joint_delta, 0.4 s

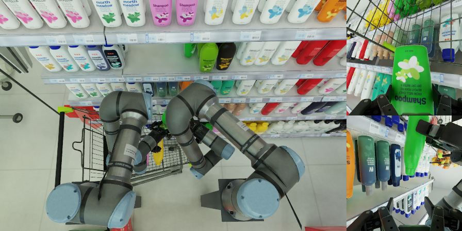R joints -50 -188 -116 124 100 179, 412 -74 -119, 64 77 -1, -77 64 -1, 65. L joints -98 -193 -108 96 62 -180, 430 -14 -276, 73 -57 -38, 54 82 -20, 75. Camera -4 -48 948, 37 1 -93, -2 -100 -1

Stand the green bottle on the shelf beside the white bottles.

R499498502502502503501 L517501513518474521460
